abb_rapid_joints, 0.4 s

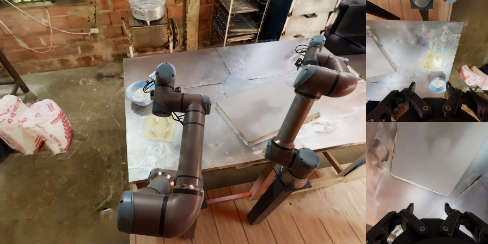R joints 53 -66 81 -124 -96 16, 649 -670 243, 20 -28 -94, 80 60 -1, 88. L joints 73 -127 112 -103 -82 -16, 368 372 426, 48 -1 -88, -1 100 -2, 88. Camera -418 432 1167, 63 -12 -76, -19 -98 0
T_ROB_R: MoveAbsJ [53.0,-66.0,80.9,-124.1,-95.6,15.7], vmax, fine, tool0;
T_ROB_R: g_MoveTo 87.6;
T_ROB_L: MoveAbsJ [73.0,-127.3,112.5,-102.7,-82.4,-15.6], vmax, fine, tool0;
T_ROB_L: g_MoveTo 87.6;

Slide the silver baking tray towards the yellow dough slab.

T_ROB_R: MoveAbsJ [55.3,-47.6,71.6,-133.1,-102.8,32.7], vmax, fine, tool0;
